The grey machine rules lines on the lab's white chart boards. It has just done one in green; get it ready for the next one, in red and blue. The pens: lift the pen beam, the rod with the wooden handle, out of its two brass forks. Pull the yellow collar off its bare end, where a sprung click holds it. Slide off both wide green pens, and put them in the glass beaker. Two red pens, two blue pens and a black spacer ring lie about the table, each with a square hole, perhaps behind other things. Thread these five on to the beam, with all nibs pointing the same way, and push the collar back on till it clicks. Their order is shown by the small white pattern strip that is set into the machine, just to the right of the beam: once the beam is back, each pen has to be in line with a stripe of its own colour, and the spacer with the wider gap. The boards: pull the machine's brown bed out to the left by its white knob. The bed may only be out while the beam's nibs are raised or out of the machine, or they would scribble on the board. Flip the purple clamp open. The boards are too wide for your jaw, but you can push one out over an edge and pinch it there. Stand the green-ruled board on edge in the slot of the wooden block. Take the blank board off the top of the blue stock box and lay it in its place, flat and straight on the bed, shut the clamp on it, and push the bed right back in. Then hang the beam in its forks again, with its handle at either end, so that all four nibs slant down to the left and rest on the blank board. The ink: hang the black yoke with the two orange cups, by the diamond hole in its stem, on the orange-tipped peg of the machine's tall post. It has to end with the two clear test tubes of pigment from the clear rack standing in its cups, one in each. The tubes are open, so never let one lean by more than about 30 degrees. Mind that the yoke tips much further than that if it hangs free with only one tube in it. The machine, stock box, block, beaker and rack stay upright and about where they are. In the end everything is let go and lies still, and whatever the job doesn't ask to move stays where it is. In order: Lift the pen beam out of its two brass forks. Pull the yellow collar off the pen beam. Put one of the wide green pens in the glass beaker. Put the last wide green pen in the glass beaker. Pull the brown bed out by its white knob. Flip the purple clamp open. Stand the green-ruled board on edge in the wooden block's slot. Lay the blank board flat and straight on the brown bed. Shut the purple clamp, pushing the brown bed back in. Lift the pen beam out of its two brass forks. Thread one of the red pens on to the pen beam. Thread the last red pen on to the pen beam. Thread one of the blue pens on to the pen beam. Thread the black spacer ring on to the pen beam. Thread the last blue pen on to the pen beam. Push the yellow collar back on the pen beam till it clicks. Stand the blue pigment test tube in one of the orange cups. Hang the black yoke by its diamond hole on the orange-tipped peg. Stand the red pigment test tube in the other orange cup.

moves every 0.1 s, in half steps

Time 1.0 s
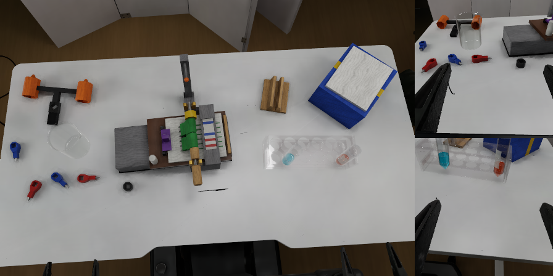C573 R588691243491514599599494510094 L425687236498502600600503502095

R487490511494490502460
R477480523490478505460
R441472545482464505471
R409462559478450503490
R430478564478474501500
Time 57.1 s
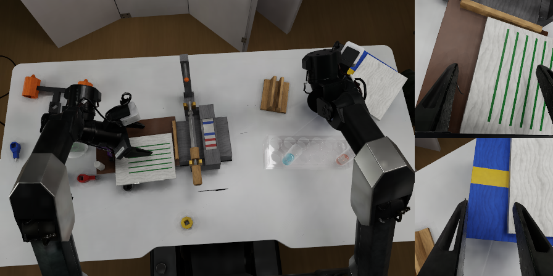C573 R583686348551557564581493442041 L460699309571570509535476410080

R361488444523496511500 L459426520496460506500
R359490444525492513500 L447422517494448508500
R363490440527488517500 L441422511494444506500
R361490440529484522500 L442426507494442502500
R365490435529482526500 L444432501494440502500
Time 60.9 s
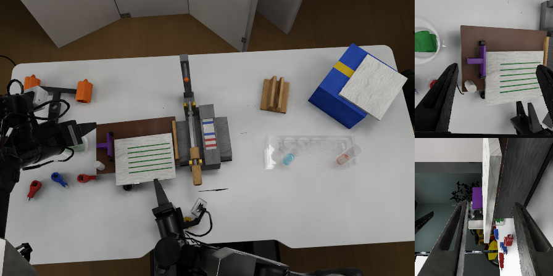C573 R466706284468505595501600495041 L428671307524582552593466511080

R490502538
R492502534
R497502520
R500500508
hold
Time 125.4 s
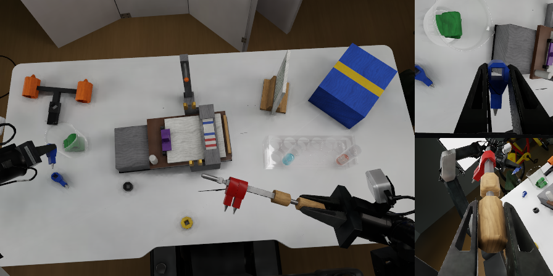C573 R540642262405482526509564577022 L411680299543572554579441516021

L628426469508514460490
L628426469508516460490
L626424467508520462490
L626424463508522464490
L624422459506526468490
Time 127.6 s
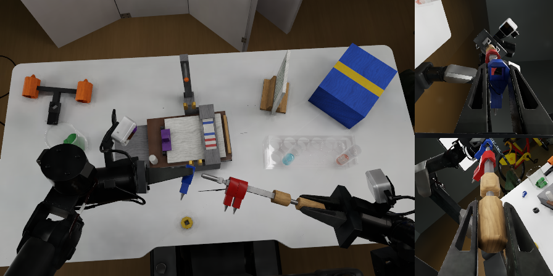C573 R540642262405482526509564577022 L492634275598512517515402486021

hold
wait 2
L508502498
L516504497498500500490
L522506493
L524508495
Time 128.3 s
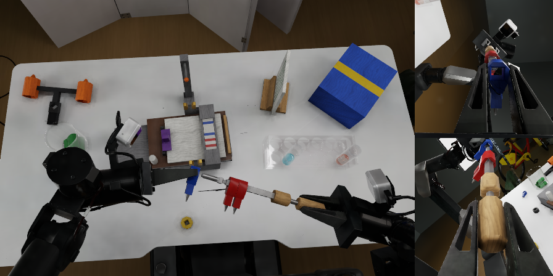C573 R540642262405482526509564577022 L494634275598512518515402487021

L524508495
L526508493
L537510490
L547510487
L551512485
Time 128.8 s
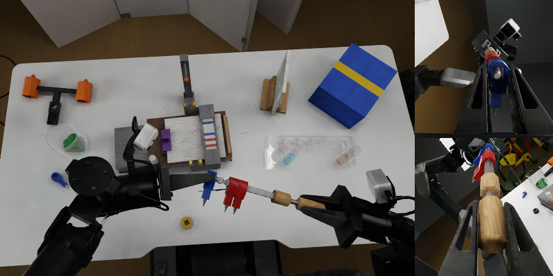C573 R540642262405481526508563577022 L503635272597512519515402487021

L551512485
L547510487
L541508488
L525504491
L512502495
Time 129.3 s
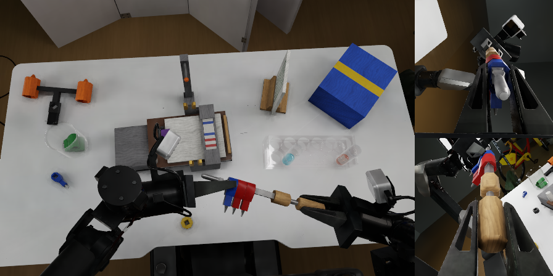C573 R540642262405482526508563577022 L511637270598512518515402487021

L506500500
L504500500
L504500500
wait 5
L500500500500500500526
L500500500500500500526
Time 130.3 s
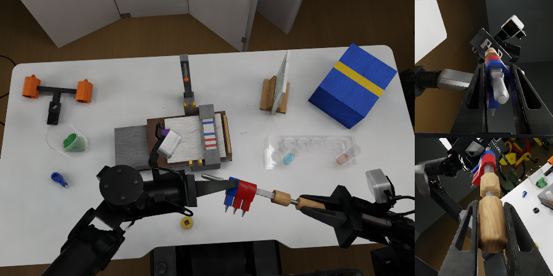C573 R540642262405482526509564577022 L511637270598512518514402486034

L500500500500500500520
hold
hold
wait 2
L476498495
L450496491
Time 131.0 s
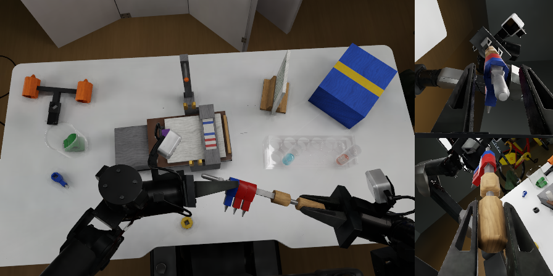C573 R540642262405482526509564577022 L509637270598513517515402487045

L430492490
L425486486502496500500
L435506482506494508500
L443524481507492514500
L443560481510488529500
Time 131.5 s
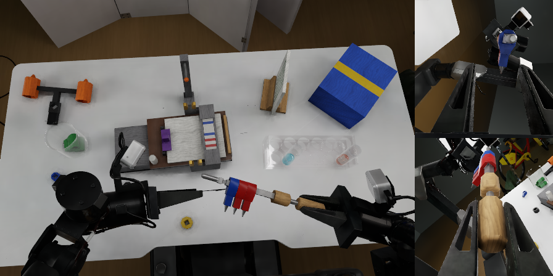C573 R540642262405482526509564577022 L496639267596517520521403485045

L439588485516486541500
L432610502513486553500
L429622520511484559500
L422622528507484562500
L420622526503486564500
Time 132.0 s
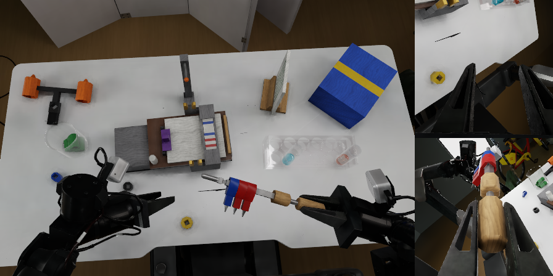C573 R540642262405482526509564577022 L477669269572559537569431476045

L416614525496486566500
L412612525494486566500
L412608533489490563500
L412608537485494563500
L418604542481500555500
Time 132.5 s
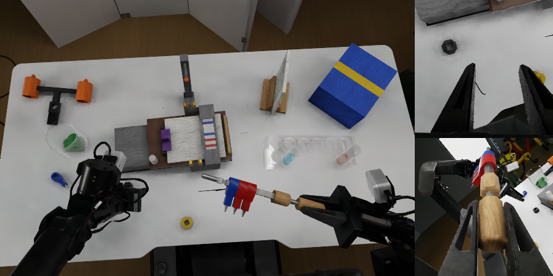C573 R540642262405482526509564577022 L455696278524590537597481485045

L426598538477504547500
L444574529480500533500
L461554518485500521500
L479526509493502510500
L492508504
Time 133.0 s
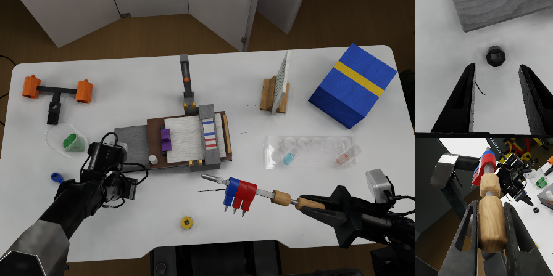C573 R540642262405482526509564577022 L445710283504597525599500484045

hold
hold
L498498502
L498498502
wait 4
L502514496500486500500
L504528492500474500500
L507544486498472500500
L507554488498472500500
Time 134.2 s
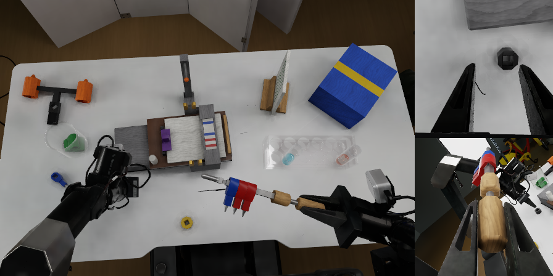C573 R540642262405482526509564577022 L445715283500596527600499503045

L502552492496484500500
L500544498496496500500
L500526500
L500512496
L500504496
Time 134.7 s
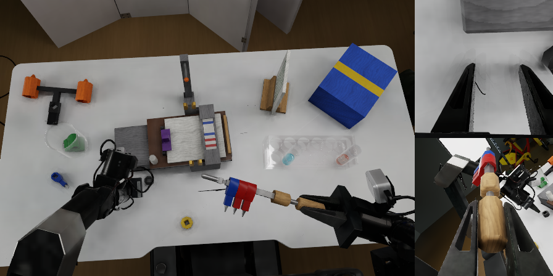C573 R540642262405482526509564577022 L445722283499596526600500507045

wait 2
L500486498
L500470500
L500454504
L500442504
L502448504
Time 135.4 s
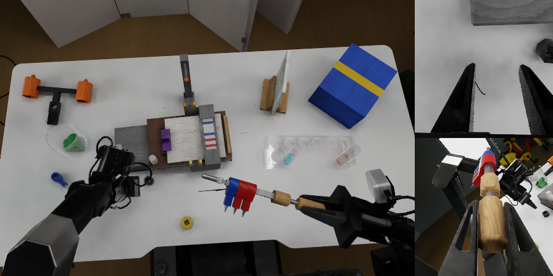C573 R540642262405482526509564577022 L444714282498597525600500507045

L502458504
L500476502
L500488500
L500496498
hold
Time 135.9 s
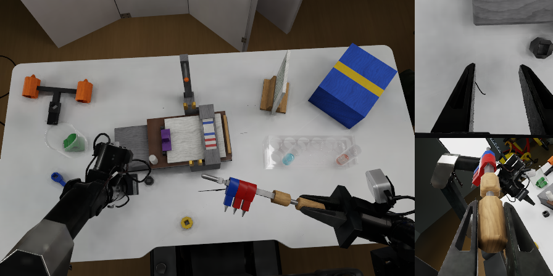C573 R540642262405482526509564577022 L444710283498597525600500507045

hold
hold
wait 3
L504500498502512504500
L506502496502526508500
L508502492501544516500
